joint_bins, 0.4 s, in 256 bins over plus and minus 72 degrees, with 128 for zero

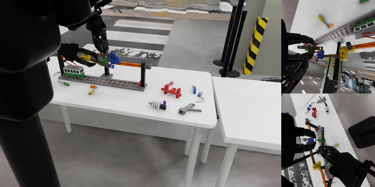R joints -109 -27 121 -102 0 8 69, 501 -82 237, 23 -10 -97, 41 91 0, 15. L joints -10 25 -40 -115 124 -12 45, 495 -33 182, 63 -57 -52, 49 -22 84, 18. Camera -420 -484 559, 84 19 -50, 22 -98 1

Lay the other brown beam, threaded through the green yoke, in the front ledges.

127 128 128 127 127 128 129 48 128 128 128 128 128 128 128 0
